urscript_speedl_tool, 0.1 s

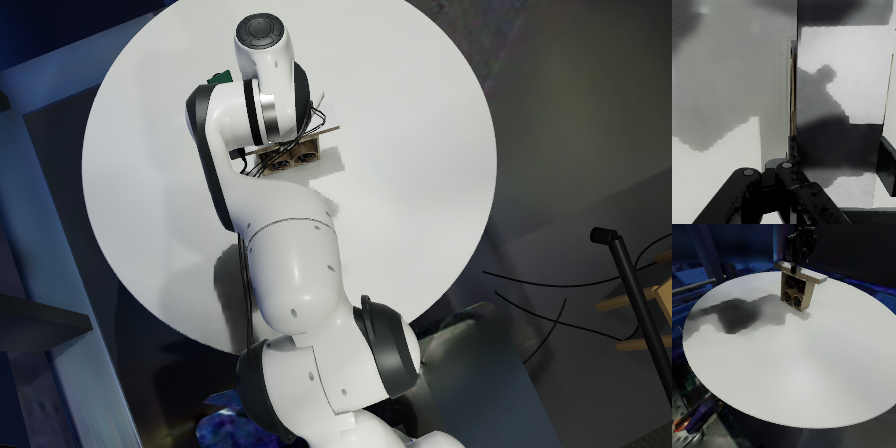R -107 1066 472, 0 100 0, -30 0 95, 53. Camera 1212, 0 97 25, 100 0 0

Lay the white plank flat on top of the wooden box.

speedl(in_tool([0.000, 0.000, 0.000, 0.00, 0.00, 0.00]), a=5)
rq_move(220)
